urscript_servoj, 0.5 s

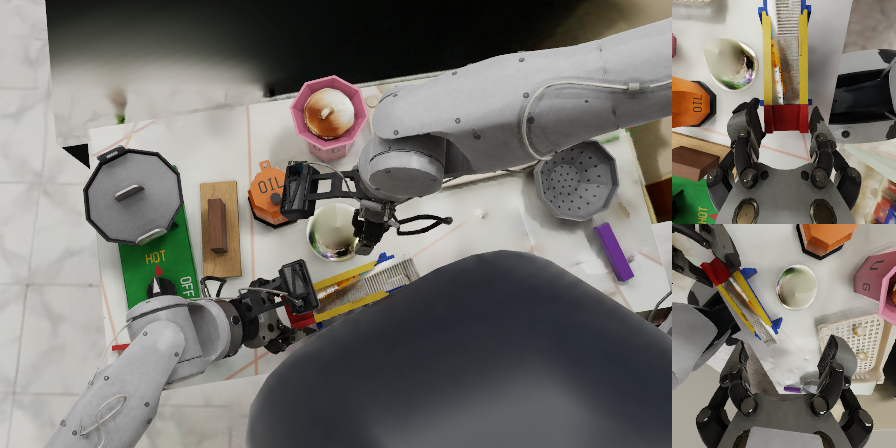R joints -148 56 139 -112 21 7 50, 336 -102 165, -3 19 -98, 84 -53 -13, 102. L joints 49 -43 -21 -107 54 -38 -31, 269 36 69, -7 -67 -74, -99 11 0, 63. Camera 181 19 1011, 19 -9 -98, -44 -90 0
servoj([-2.5877, 0.9792, 2.4215, -1.9549, 0.3584, 0.1232, 0.8743]) # right
rq_move(40) # right
servoj([0.8608, -0.7532, -0.3698, -1.8713, 0.9436, -0.6697, -0.5345]) # left
rq_move(121) # left

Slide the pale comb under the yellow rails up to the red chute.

servoj([-2.7234, 1.1947, 2.4115, -1.7737, 0.3408, 0.1948, 0.8713]) # right
rq_move(36) # right
rq_move(209) # left
